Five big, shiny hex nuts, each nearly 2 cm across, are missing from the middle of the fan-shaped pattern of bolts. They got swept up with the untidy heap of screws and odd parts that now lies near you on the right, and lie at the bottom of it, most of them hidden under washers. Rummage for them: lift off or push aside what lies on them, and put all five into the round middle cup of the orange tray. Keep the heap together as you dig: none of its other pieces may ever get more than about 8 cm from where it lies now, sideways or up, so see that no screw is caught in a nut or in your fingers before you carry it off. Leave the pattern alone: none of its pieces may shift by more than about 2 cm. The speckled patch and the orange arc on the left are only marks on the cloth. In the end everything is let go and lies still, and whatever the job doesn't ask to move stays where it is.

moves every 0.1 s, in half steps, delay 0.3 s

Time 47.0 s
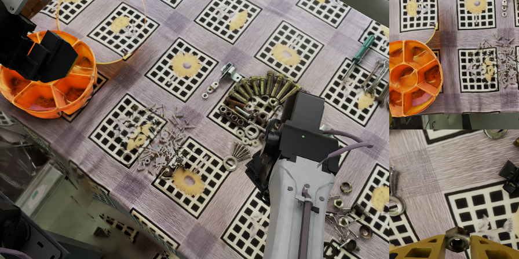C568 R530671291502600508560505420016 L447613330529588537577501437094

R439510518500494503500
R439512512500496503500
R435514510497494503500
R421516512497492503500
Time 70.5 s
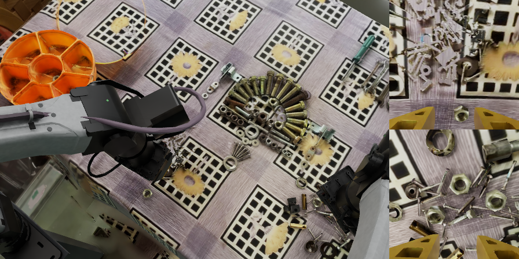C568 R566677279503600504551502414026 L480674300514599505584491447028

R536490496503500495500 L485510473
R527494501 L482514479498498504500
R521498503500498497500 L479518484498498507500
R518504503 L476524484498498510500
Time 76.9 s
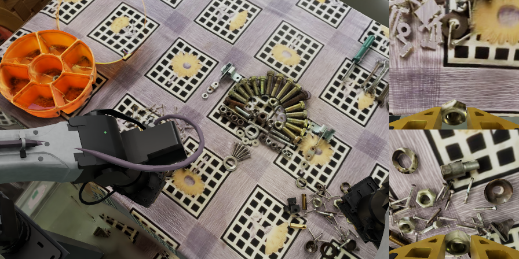C568 R573675275505600505551502414017 L477675290511599503584492447017

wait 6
R479500515500502503500
R458496530501504504500
R439494546503506503500 L499496514500496500500
R424490559504506502500 L496490527501492502500
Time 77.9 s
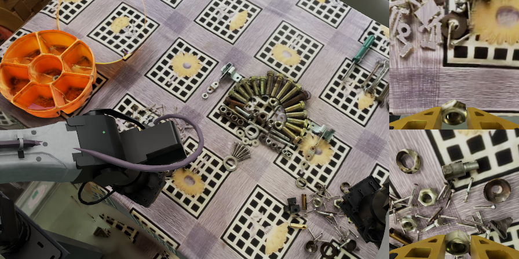C568 R572674275504600505551502414016 L477675290511599503584492447017

R418488558504508502500 L497486539501490502500
R444488539504508502500 L499490533501492502500
R443488535504510502500 L491490545503492503500
R436488536503510503500 L481488558502492506500
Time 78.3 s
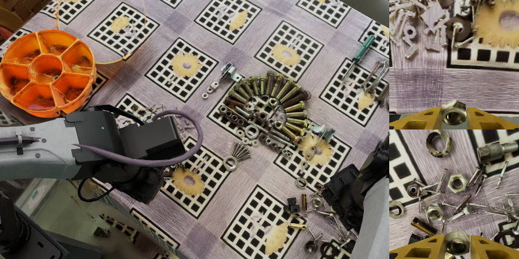C568 R562674282503600504551502414016 L477673293511599503586492450017

R420486541501508502500 L478484576504490505500
R437488534503506500500 L487492556
R439488533506508500500 L480496554502498506500
R435486531504510502500 L471498559499496508500
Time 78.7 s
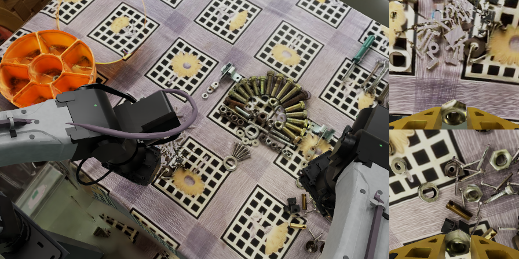C568 R552673288502600504549503413016 L475670301512599505590492456017

R419488532503510503500 L465492574501494507500
R435492526501508502500 L477498553501498507500
R436494523503508500500 L474498550501498507500
R432494521504510502500 L464500557501496507500
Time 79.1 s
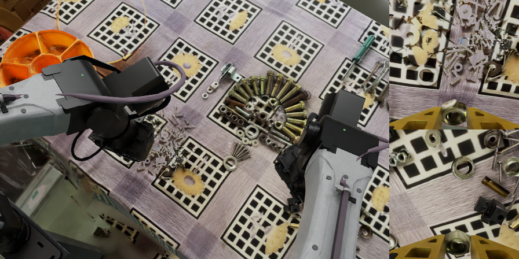C568 R542672292501600505548504412016 L471666311511599507592493461017

R416494521504508502500 L454496570501492507500
R434496514501506502500 L467500551500498506500
R434498514501508502500 L465502548500498506500
R429500512501510502500 L457504552498498507500
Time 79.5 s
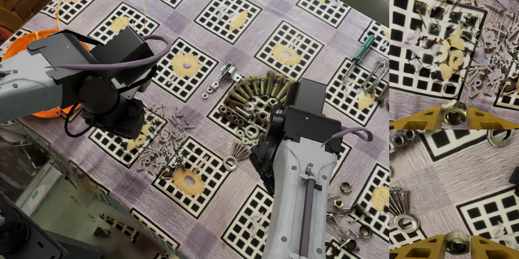C568 R531672295500600505546504412016 L466664320510599509594494466017

R414502513503510503500 L445502562498494507500
R434502509503508500500 L462506545500498506500
R436502507504508502500 L460506542500498506500
R428502508504510502500 L449506545500496506500
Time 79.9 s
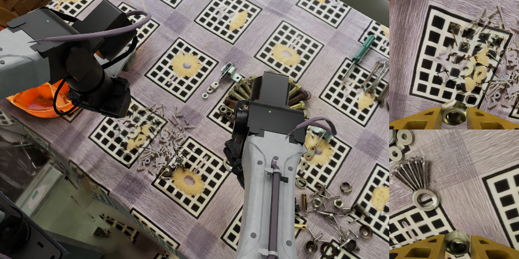C568 R519672297500600504545504411016 L460662329509599510595495470017

R414504507504508502500 L434506558500492506500
R433502507504508502500 L454510539497496505500
R436504502504508502500 L452512536497498505500
R429506500504510502500 L444512539497498505500
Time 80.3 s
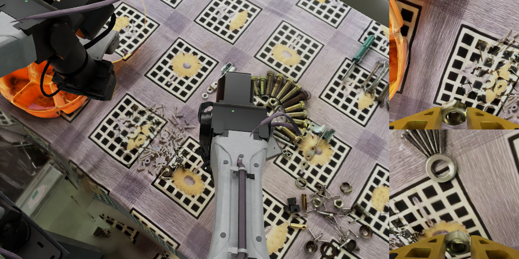C568 R508673297499600505544505410016 L452660336508599512597495475017

R415508498504510502500 L426512549498494507500
R433504499504508502500 L450514534497498505500
R438506495504508502500 L448514528497498505500
R438506492504508502500 L442514528497498505500
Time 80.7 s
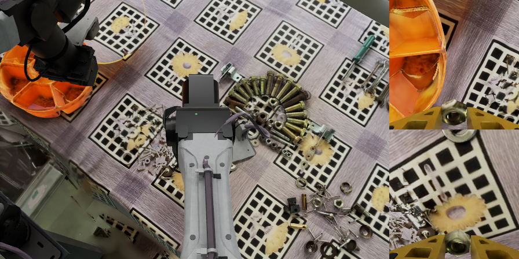C568 R497674297498600505542505410016 L443660343506599513598497480017

R434506490504508502500 L435514531498494504500
R435506492504508502500 L442514528
R459504498504508502500 L464514520
R468502496503508500500 L471514519497500503500
